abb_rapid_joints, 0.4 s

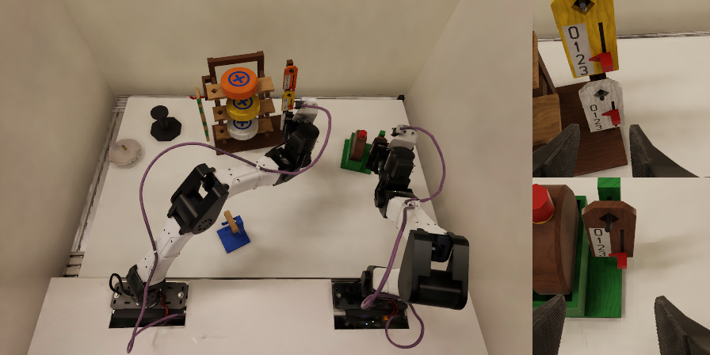R joints -7 74 32 24 6 2, 387 -373 160, 92 -23 -31, -24 -97 -1, 51. L joints -52 135 107 19 -52 -3, 490 -103 196, 100 1 -10, 0 -100 -7, 30. Camera -166 -8 964, 50 -1 -86, 0 -100 1
T_ROB_R: MoveAbsJ [-7.4,74.4,32.5,23.7,6.3,2.4], vmax, fine, tool0;
T_ROB_R: g_MoveTo 50.7;
T_ROB_L: MoveAbsJ [-51.7,135.4,106.8,19.0,-52.2,-3.2], vmax, fine, tool0;
T_ROB_L: g_MoveTo 29.7;

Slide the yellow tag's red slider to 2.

T_ROB_R: MoveAbsJ [-7.0,73.6,32.5,23.4,6.7,2.3], vmax, fine, tool0;
T_ROB_R: g_MoveTo 49.8;
T_ROB_L: MoveAbsJ [-51.7,135.8,107.1,18.7,-52.1,-3.3], vmax, fine, tool0;
T_ROB_L: g_MoveTo 30.1;
